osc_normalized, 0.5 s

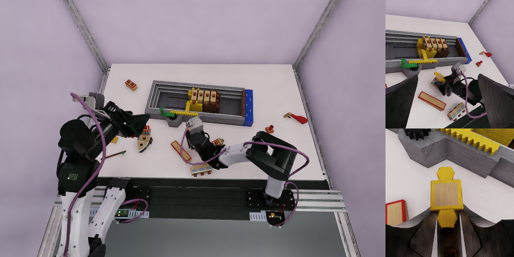R 282 35 52, 84 40 -37, 43 -90 2, 31. L 187 203 376, 87 -48 -7, -41 -80 44, 87. Camera -168 6 935, 48 2 -88, 2 -100 -2

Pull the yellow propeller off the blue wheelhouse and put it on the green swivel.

[0.082, -0.045, 0.317, -0.192, -0.400, 0.220, 1.00, 0.090, -0.124, -0.112, -0.120, 0.375, -0.104, -1.00]
